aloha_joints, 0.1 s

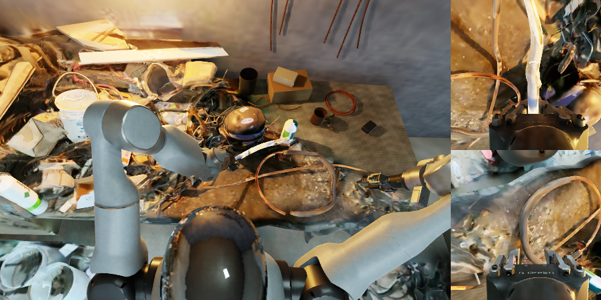R joints -106 -48 -7 82 -41 27 51, 382 -544 169, 26 39 -88, 24 86 45, 44. L joints 117 90 -56 -115 51 9 18, 484 -59 180, 50 -39 -78, 82 51 27, 19. Camera -38 -15 1166, 49 1 -87, 3 -100 0
[2.044, 1.579, -0.977, -2.015, 0.893, 0.151, 0.307, 0.19, -1.854, -0.837, -0.117, 1.430, -0.713, 0.472, 0.895, 0.43]

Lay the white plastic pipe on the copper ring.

[2.170, 1.594, -1.070, -1.943, 1.111, 0.048, 0.402, 0.00, -1.854, -0.837, -0.117, 1.430, -0.713, 0.472, 0.895, 0.44]
